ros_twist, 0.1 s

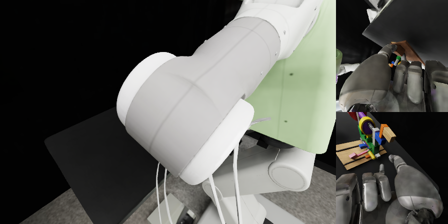R 424 -163 162, 67 68 -31, 51 -12 85, 29, tips -46 -77 197, -44 -113 198, -24 -79 96, -4 -83 91, 16 -88 80. L 238 188 94, 17 -57 -80, 98 14 11, 24, tips -43 78 196, -43 111 196, -25 76 99, -5 79 94, 14 82 85. Camera -67 610 564, 53 -62 -57, -76 -65 0

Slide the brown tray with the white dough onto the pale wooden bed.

right_twist: {linear: {x: 0.000, y: 0.000, z: 0.000}, angular: {x: 0.00, y: 0.00, z: 0.00}}
right_gripper: {position: 0.031}
right_thumb: {thumb_x: 0.000, thumb_y: 0.000, thumb_z: 0.000}
right_index: {index_x: 0.000, index_y: 0.000, index_z: 0.000}
right_middle: {middle_x: 0.000, middle_y: 0.000, middle_z: 0.000}
right_ring: {ring_x: 0.000, ring_y: 0.000, ring_z: 0.000}
right_little: {little_x: 0.000, little_y: 0.000, little_z: 0.000}
left_twist: {linear: {x: -0.002, y: -0.007, z: 0.010}, angular: {x: -0.05, y: -0.01, z: -0.05}}
left_gripper: {position: 0.000}
left_thumb: {thumb_x: 0.000, thumb_y: 0.000, thumb_z: 0.000}
left_index: {index_x: 0.000, index_y: 0.000, index_z: 0.000}
left_middle: {middle_x: 0.000, middle_y: 0.000, middle_z: 0.000}
left_ring: {ring_x: 0.000, ring_y: 0.000, ring_z: 0.000}
left_little: {little_x: 0.000, little_y: 0.000, little_z: 0.000}
